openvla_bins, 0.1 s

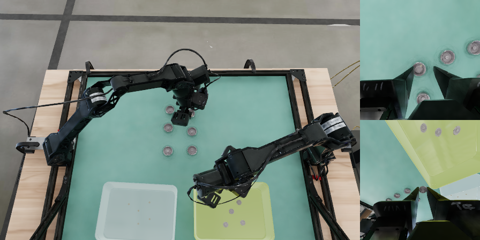R 108 184 897, -18 26 95, -54 78 -31, 16. L 40 -29 1088, 25 50 83, -30 86 -42, 42. Camera 1017, -1 -41 -91

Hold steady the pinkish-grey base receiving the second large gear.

128 128 128 128 128 128 36 127 131 124 122 142 128 173
